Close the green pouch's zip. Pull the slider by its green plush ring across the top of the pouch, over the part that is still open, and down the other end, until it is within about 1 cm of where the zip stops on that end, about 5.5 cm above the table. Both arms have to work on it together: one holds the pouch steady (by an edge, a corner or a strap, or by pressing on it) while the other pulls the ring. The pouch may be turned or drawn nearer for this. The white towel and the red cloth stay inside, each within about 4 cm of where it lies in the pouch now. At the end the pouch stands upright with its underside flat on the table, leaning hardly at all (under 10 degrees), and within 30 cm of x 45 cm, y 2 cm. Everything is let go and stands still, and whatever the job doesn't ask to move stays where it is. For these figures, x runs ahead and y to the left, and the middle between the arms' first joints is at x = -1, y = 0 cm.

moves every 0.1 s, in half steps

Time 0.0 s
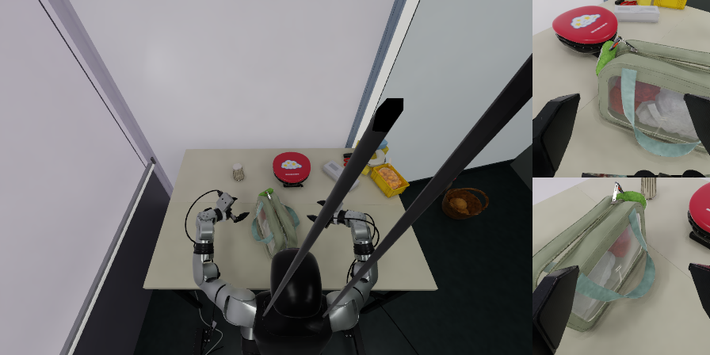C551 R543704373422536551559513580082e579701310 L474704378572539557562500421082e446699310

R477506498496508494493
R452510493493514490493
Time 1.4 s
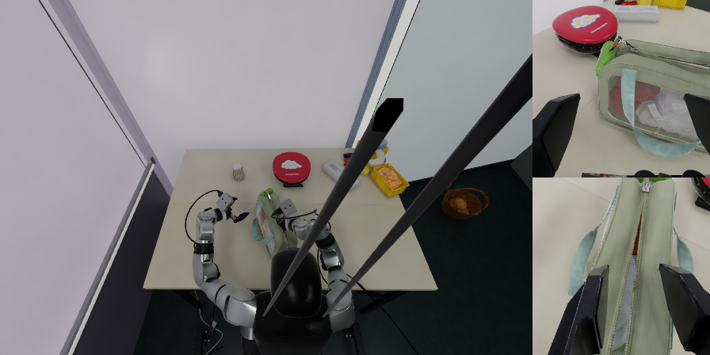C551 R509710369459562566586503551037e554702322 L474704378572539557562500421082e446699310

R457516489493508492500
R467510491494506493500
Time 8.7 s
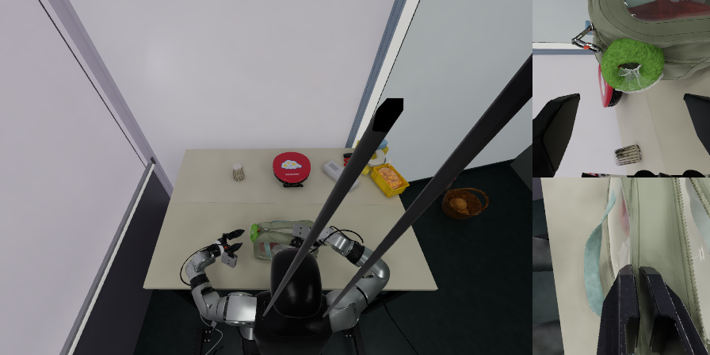C551 R520723345428568515522502597004e583691309 L474723352579528555481596479082e449717290

hold
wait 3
R498498499499500502504 L522508506501494498500
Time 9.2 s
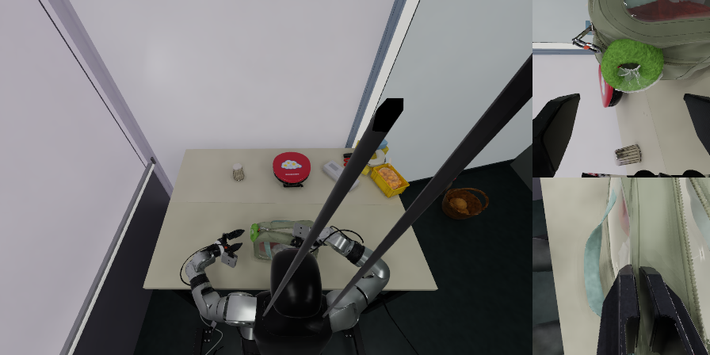C551 R520723345428568515522502597004e583691309 L474722352579527556482596479082e450718290

L544518514501488498500
L553524525499486502500
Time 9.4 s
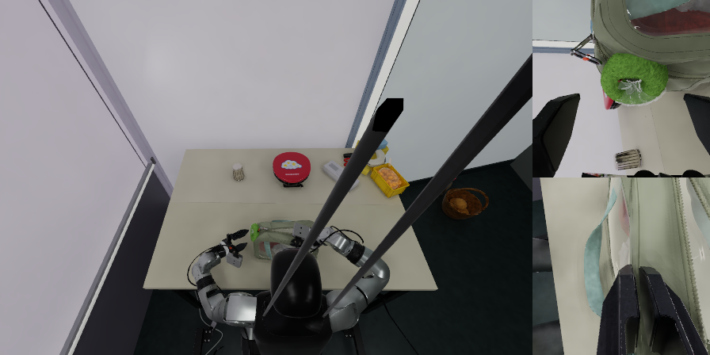C551 R520723345428568515523502597004e583691309 L479724353578524558486597479082e455721289

L546524530498488508500
L538520531498494508500
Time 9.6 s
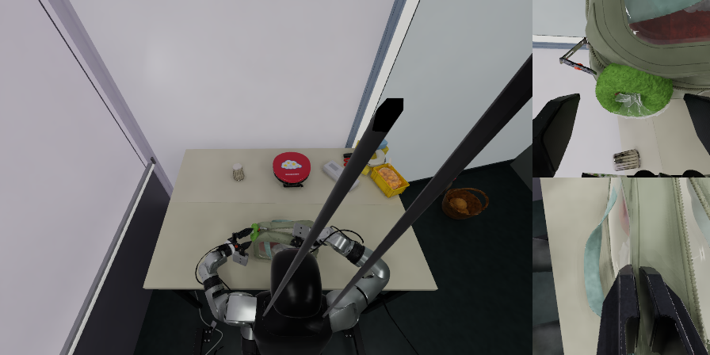C551 R520723345428568515522502597004e583691309 L483726356576525560486597478082e459724290

L537520530499498506500
L521512521500500504494
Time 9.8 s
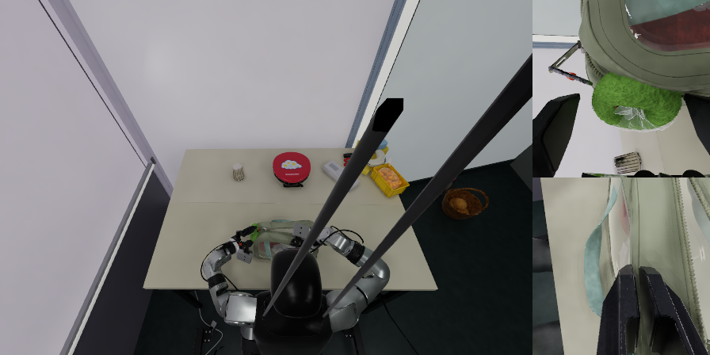C551 R520723345428568515523502597004e583691309 L486726359575525561485597479081e461724292

L509512509498500504494
L504506502498500504488
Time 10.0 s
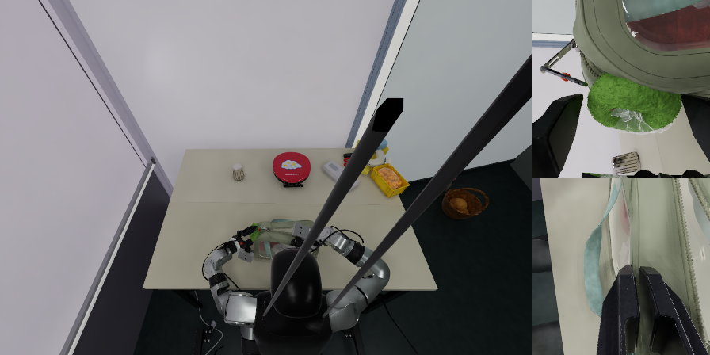C551 R520723345428568516523502597004e583691309 L486727359575526561485596478075e462725292

L504502500499500502488
L504502500499500502488
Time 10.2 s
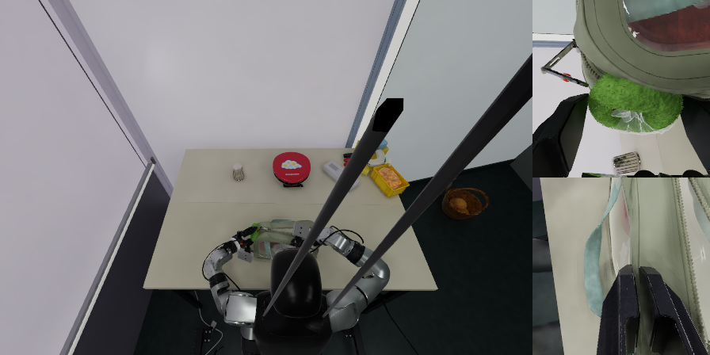C551 R520723345428568515523502597004e583691309 L487727359575526561485596478066e462725292

L504502500499502502488
L504504500499502502488
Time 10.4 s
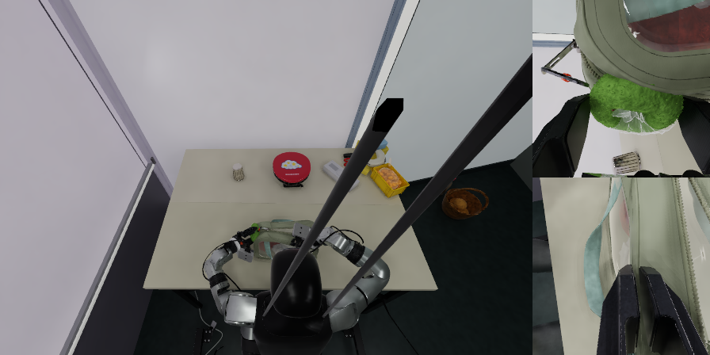C551 R520723345428568515523502597004e583691309 L487727359575526561484596478061e462725292

L503504499499502502488
L502502501499500502488
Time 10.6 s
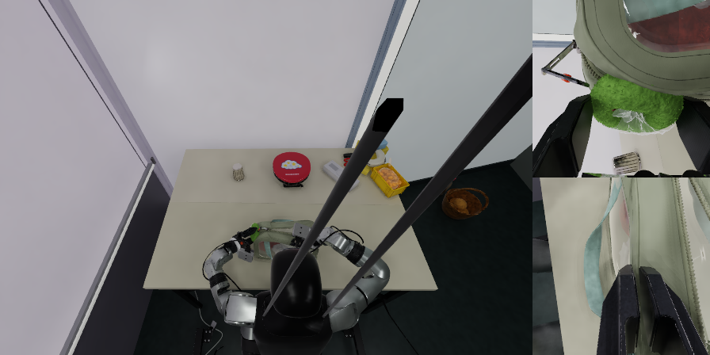C551 R520723345428568515523502597004e583691309 L487727359575526561484596478058e462725293

L502502501499500502488
L500502500499500502494
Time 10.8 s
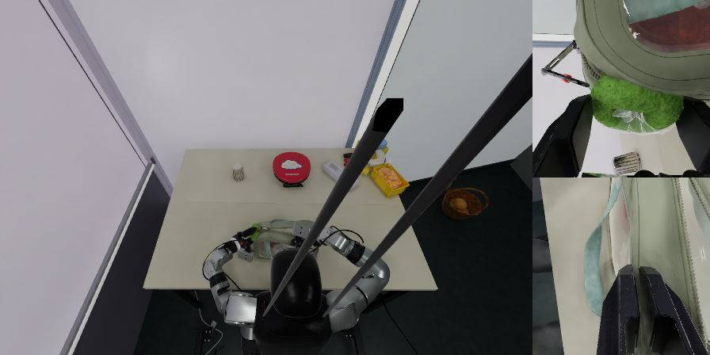C551 R520723345428568515523502597004e583691309 L487727359574526561484596478057e462725293

L501502498499502502494
R500500504500500500516 L493480501499504502494
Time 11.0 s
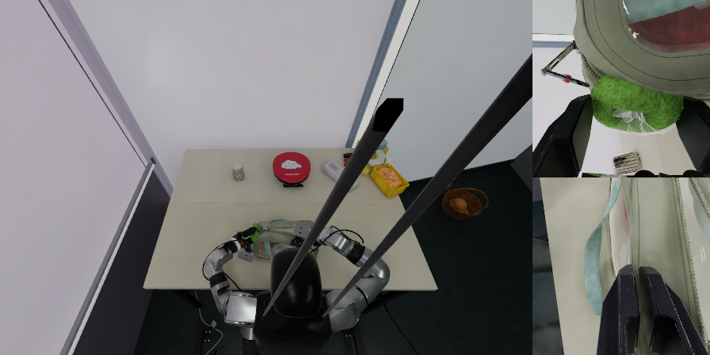C551 R520723345428568515523502597004e583691309 L487727359574526561484596478057e462725293

R499500506500500500516 L485456504498506504504
R503476508499500497523 L489442506500514504500
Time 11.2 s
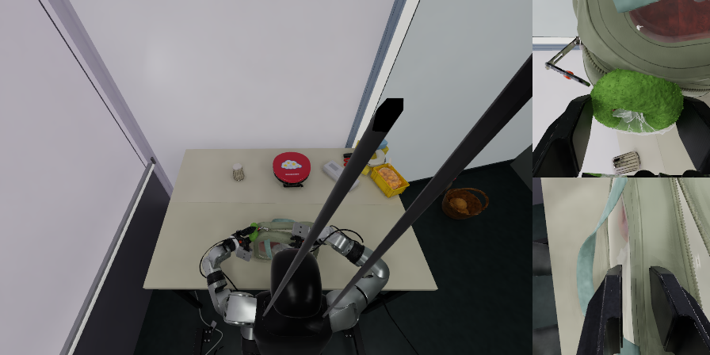C551 R519721346427566516522501598018e583691309 L485726359574531559479595476057e460723293

R506452507497502496514 L498434508504520506500
R497436512497502501521 L512446508502530510500
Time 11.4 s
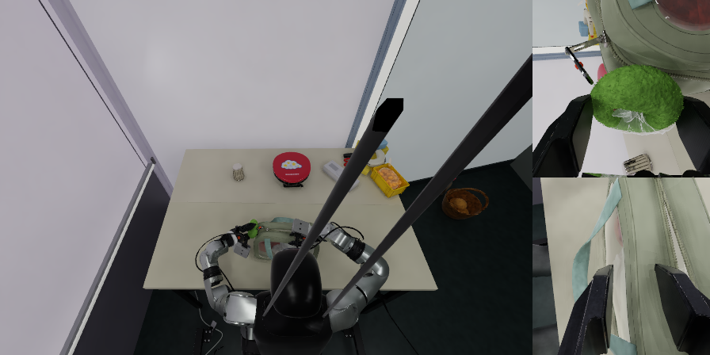C551 R518715347427566516521499598034e582688311 L485720361577534553472594479057e455719298

R488438516497502505515 L515456507499534513500
R473446525499502513522 L517460506498536514500
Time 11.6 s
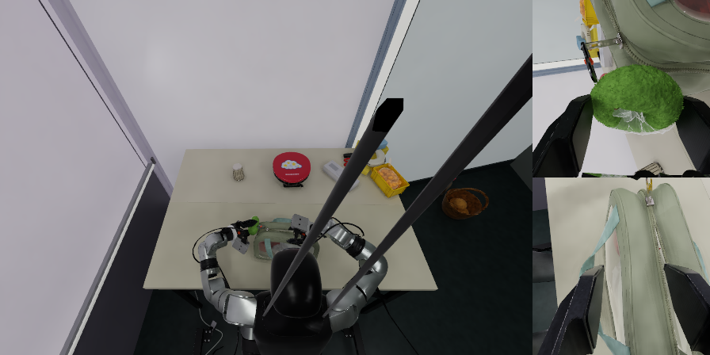C551 R517710348425564517521499598045e581686313 L486717362579538547467593482057e452715301

R463452531499502517515 L518464504497536516500
R476472524499502513508 L510474502498524508500
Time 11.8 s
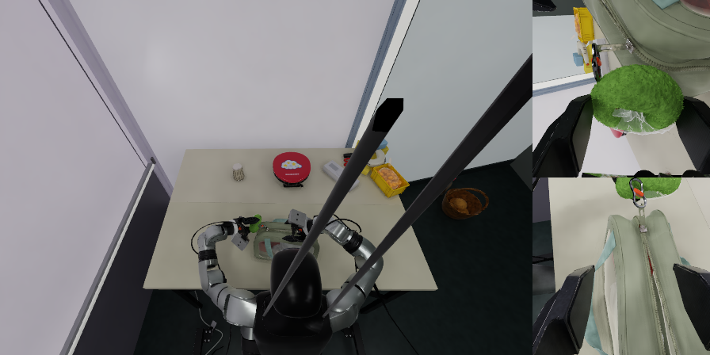C551 R512705351421559516520500598059e578686316 L488713362582545536457589486057e450708307

R476472528500504513514 L513474500498518504500
R470470530500502513514 L514472498499514502500
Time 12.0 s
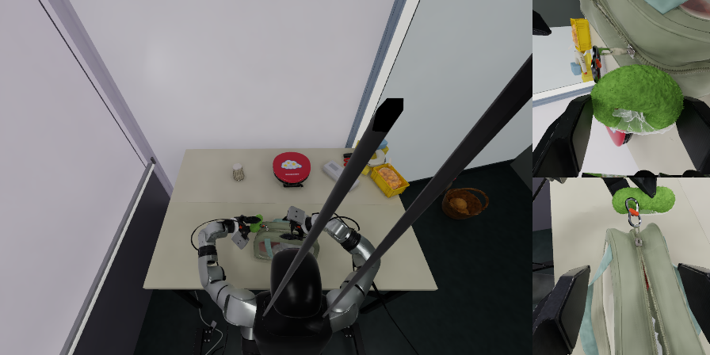C551 R509702353418555516520501598069e576686317 L489713362582548531454588487057e450705310

R470470530502502514507 L515464500501512503500
R477474531501504512510 L520460500503508499500
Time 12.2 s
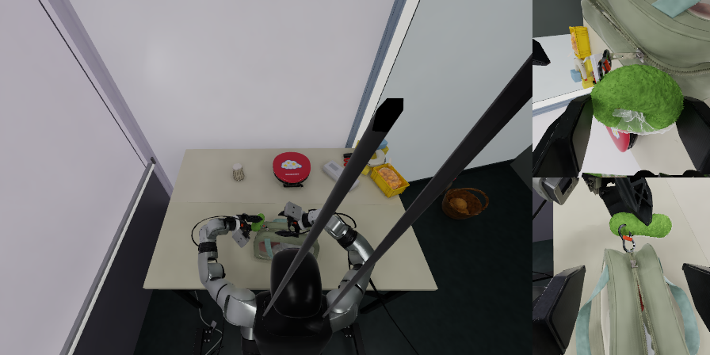C551 R506699355415550516520501598074e574686319 L491711362582550527451586489057e450703311

R476476528501502512509 L524454500501506498500
R484482521501502507505 L525454498504504495500
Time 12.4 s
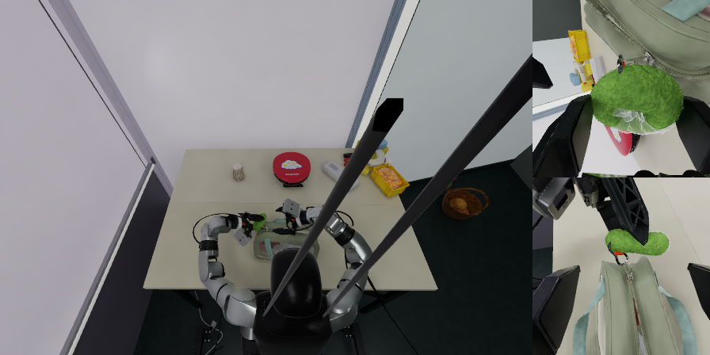C551 R503696357413547517520501598081e572686321 L493709361582552526449586489057e450702312

R497496512 L518458500503502493500
R504504506 L513464500503500493500
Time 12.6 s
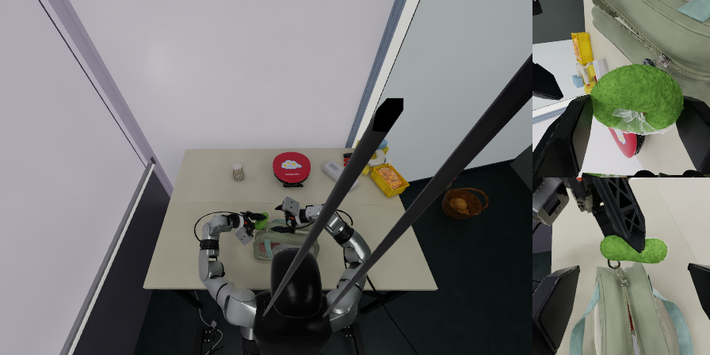C551 R503696358413546517520501598081e571686321 L494707361582551525450586489057e450701312

R504504502 L511468501503498495500
R504504502 L511466501505498494500
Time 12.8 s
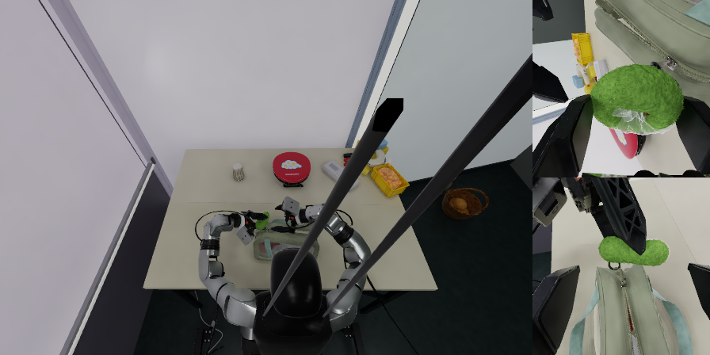C551 R503696358413545517520502598081e571686321 L495706361582552525449586489057e449701313

R504504502 L510468502505498494500
R504504502 L505472503503498493500
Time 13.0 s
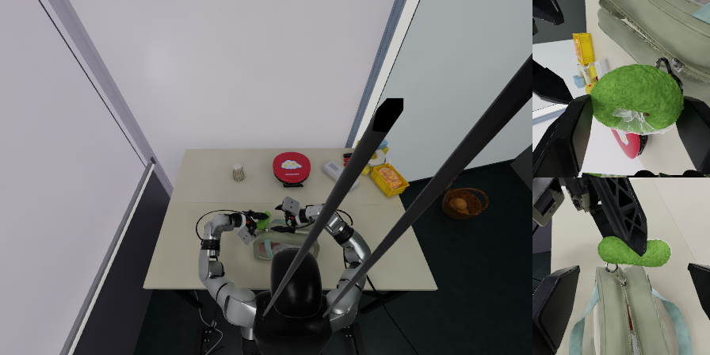C551 R503696358413546518520501598081e571686321 L496705361582552525449586489057e449701312

R504504502 L501476503503498493500
R502504501 L499478502503500493500
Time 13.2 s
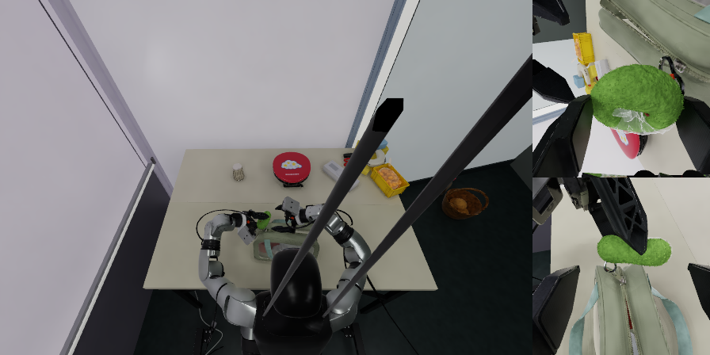C551 R503696358413546518521502598081e571686321 L496705361582552525450586489057e449701312

L498478504505500494500
L498480504505500494500
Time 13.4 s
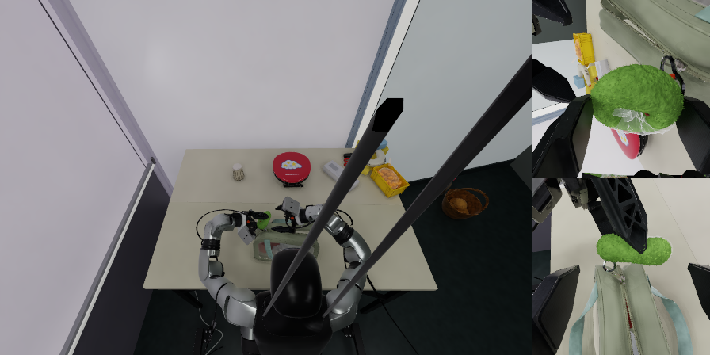C551 R503696358413547518521502598081e571686321 L496705361582551525450586489057e449701313

L498480504505498494500
L498482504503498493500
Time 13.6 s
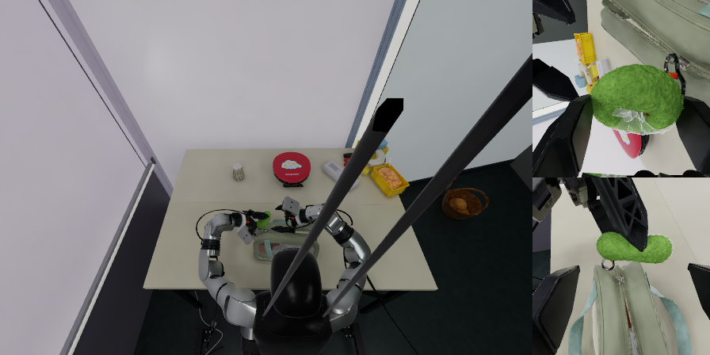C551 R503696359413547518521502598081e571686321 L496704361582551526450586490057e449701313

L499484502503498495500
L499490502
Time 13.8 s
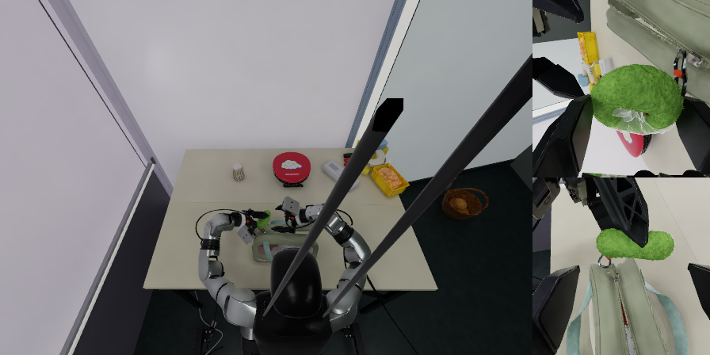C551 R503696359413547518521502598081e571686321 L496703361583549526451587490057e449701313

L499494502
hold
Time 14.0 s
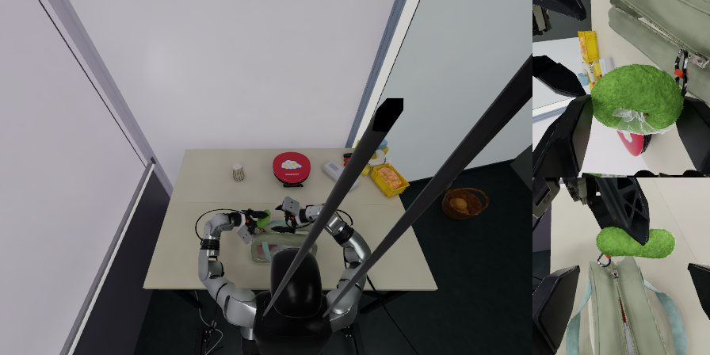C551 R503696359413547518521502598081e571686321 L496703361583549526452587490057e449700313

hold
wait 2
R483510508
